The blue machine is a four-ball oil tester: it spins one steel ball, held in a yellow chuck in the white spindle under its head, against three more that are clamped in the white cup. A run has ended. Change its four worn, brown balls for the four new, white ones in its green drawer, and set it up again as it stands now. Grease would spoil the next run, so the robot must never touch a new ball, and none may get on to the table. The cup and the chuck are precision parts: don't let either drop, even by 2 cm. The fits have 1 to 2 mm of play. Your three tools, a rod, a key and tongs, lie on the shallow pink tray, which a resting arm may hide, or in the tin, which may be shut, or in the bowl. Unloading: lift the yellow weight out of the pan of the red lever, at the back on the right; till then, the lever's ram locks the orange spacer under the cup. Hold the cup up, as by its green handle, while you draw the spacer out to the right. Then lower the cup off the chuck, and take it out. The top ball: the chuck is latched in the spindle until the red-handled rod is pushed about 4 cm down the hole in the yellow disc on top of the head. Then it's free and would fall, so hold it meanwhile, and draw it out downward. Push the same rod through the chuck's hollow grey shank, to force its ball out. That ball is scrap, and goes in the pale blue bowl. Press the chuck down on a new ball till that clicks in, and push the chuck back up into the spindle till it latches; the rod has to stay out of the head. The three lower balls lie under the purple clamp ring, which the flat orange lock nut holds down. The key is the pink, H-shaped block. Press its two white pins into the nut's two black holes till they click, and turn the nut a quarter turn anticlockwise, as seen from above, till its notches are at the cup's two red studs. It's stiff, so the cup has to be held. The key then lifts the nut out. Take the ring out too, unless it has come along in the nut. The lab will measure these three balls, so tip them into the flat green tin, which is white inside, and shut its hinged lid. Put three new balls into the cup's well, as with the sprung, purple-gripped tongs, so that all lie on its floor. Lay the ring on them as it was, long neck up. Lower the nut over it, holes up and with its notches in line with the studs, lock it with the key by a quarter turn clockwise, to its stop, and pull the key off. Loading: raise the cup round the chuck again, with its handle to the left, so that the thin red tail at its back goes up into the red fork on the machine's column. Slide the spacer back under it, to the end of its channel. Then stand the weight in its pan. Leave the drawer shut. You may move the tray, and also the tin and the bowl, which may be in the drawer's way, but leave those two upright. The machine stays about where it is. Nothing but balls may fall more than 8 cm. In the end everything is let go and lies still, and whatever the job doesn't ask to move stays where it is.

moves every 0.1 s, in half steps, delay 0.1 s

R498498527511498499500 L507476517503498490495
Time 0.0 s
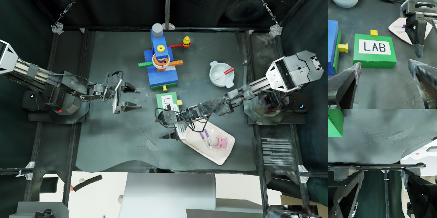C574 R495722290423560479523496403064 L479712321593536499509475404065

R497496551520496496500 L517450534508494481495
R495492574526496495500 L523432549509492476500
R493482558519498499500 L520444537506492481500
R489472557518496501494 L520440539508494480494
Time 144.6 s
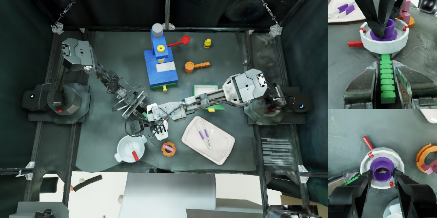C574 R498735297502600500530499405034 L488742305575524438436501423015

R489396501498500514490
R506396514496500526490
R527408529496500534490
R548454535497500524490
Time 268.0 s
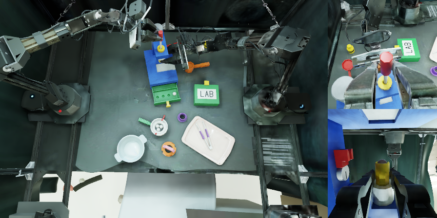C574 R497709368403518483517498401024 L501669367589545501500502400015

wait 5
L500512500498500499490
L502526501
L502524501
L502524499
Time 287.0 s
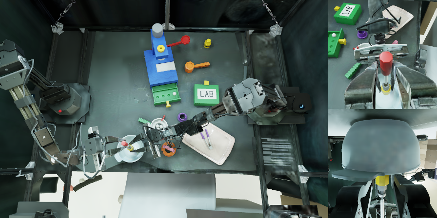C574 R465727271406514468532498405023 L467693272587544523525501403015

hold
L498502499502500501490
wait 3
L500504500
L500506500
L500508500
L499510502
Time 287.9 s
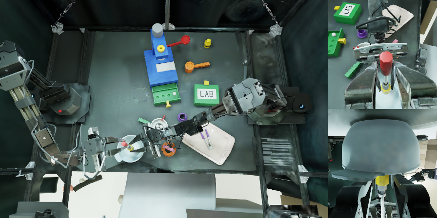C574 R465727271406514468532498405023 L467694271587544524525502403015

L500510500
L500510500
L500510500
L501510498
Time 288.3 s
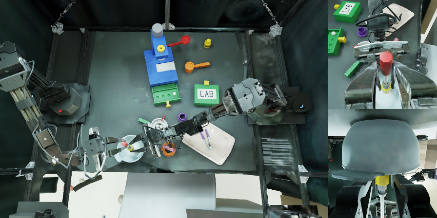C574 R465727271406514468532498405023 L467696272586544524526502403015

L501506498
hold
hold
hold
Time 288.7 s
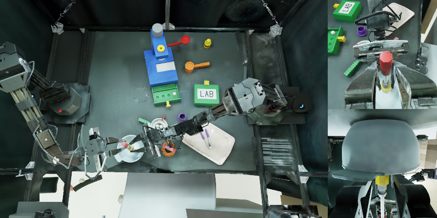C574 R465727271406514468532498405023 L467696271587544524525502403015

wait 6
L502516501
L500532500
L500542500
L502542501
L501542502
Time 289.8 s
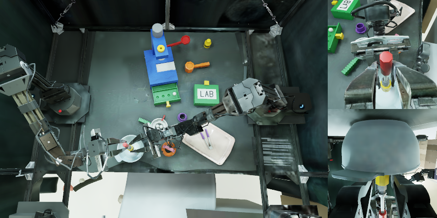C574 R465727271406514468532499405023 L467703271587544523525502403015

L501542502
L501534502
L501526502
L501520502
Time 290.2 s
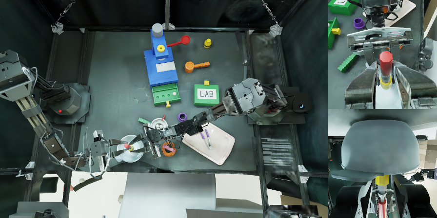C574 R465728270406515468532499405023 L468708271587544523525502403015

R499496502 L499524502
R498494501 L497520503
R498494501 L498512506
R498496501 L498490506
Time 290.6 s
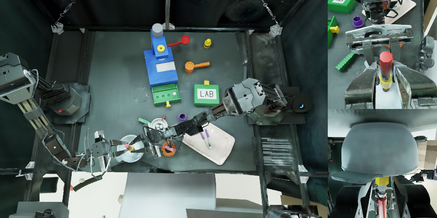C574 R465728270406515468532499405023 L468710271587543523525502403015

L499470504
L499456504
L498442499
R503506497 L501428498
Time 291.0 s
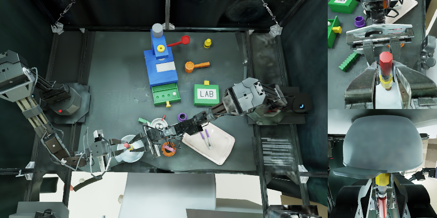C574 R464726271406513469531499405023 L467707272586545524525504403015

R505512497 L502418499
R503508497 L501420496
R503508497 L503420497
R503506497 L502444499
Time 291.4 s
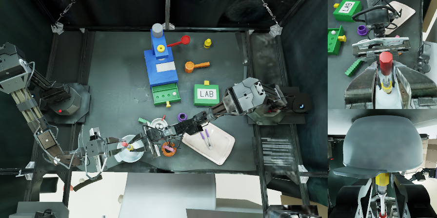C574 R464727271406514469531499405023 L467697272586544524525504403015

R503504497 L502468501
R502504499 L501482498
L503484497
L503484497
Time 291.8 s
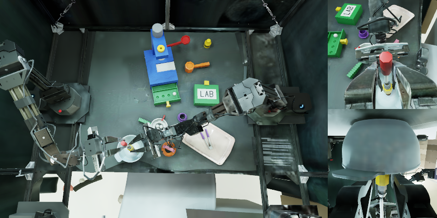C574 R465727271406514468532499405023 L467693272586544524525504403015

L502486499
L502488499
L500494500
L500498500
